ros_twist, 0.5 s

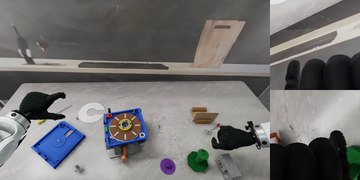R 410 -396 89, 30 -9 -95, -9 -99 7, 33, tips -2 -126 187, 10 -165 191, 2 -129 114, 45 -151 89, 21 -128 75. L 474 315 225, 38 -36 -85, 92 17 34, 69, tips -52 114 210, -45 193 197, -16 130 115, -2 131 104, 11 127 97. Camera 86 -10 711, 72 0 -70, 1 -100 1

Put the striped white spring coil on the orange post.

right_twist: {linear: {x: 0.135, y: -0.010, z: -0.089}, angular: {x: 0.10, y: -0.07, z: -0.71}}
right_gripper: {position: 0.034}
right_thumb: {thumb_x: 0.000, thumb_y: 0.000, thumb_z: 0.000}
right_index: {index_x: 0.000, index_y: 0.000, index_z: 0.000}
right_middle: {middle_x: 0.000, middle_y: 0.000, middle_z: 0.000}
right_ring: {ring_x: 0.000, ring_y: 0.000, ring_z: 0.000}
right_little: {little_x: 0.000, little_y: 0.000, little_z: 0.000}
left_twist: {linear: {x: 0.000, y: 0.000, z: 0.000}, angular: {x: 0.00, y: 0.00, z: 0.00}}
left_gripper: {position: 0.070}
left_thumb: {thumb_x: 0.000, thumb_y: 0.000, thumb_z: 0.000}
left_index: {index_x: 0.000, index_y: 0.000, index_z: 0.000}
left_middle: {middle_x: 0.000, middle_y: 0.000, middle_z: 0.000}
left_ring: {ring_x: 0.000, ring_y: 0.000, ring_z: 0.000}
left_little: {little_x: 0.000, little_y: 0.000, little_z: 0.000}
